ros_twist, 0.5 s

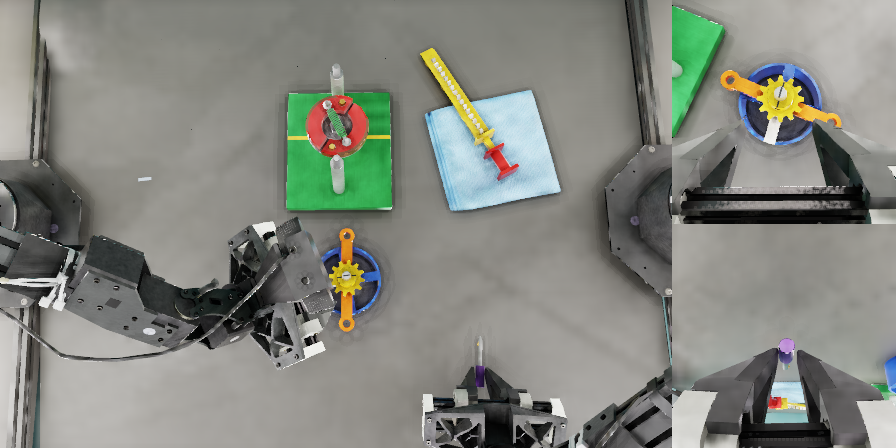R -203 -173 52, 50 -7 -86, 4 100 -6, 10. L -85 22 111, 23 -59 -77, -93 -38 1, 48. Camera -152 -14 805, 20 2 -98, -1 -100 -3

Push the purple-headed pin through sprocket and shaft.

right_twist: {linear: {x: -0.001, y: 0.000, z: -0.001}, angular: {x: -0.01, y: -0.01, z: 0.00}}
right_gripper: {position: 0.000}
left_twist: {linear: {x: 0.000, y: 0.000, z: 0.000}, angular: {x: 0.00, y: 0.00, z: 0.00}}
left_gripper: {position: 0.049}
